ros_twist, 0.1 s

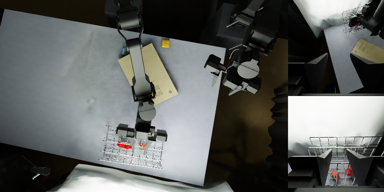R 610 -57 133, 98 5 -21, 5 -100 0, 37. L 329 179 244, 64 -15 -75, -29 -96 -5, 60. Camera 460 -75 1239, -5 0 -100, -20 98 1

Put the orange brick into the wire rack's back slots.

right_twist: {linear: {x: -0.130, y: 0.011, z: 0.037}, angular: {x: 0.02, y: 0.14, z: 0.10}}
right_gripper: {position: 0.038}
left_twist: {linear: {x: 0.000, y: 0.000, z: 0.000}, angular: {x: 0.00, y: 0.00, z: 0.00}}
left_gripper: {position: 0.060}
